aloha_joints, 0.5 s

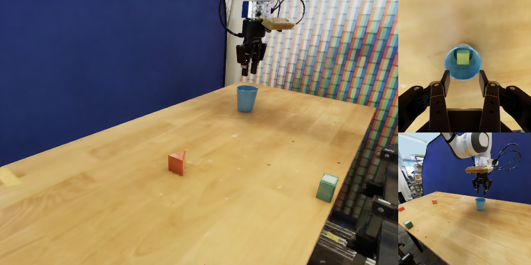R joints -22 35 4 -93 -3 129 -10, 655 -220 139, 0 -1 -100, -13 -99 1, 48. Camera 243 590 323, 55 -72 -43, -78 -62 3
[-0.380, 0.616, 0.068, -1.627, -0.047, 2.251, -0.170, 0.54]

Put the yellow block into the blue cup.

[-0.385, 0.586, 0.074, -1.629, -0.036, 2.224, -0.177, 1.00]
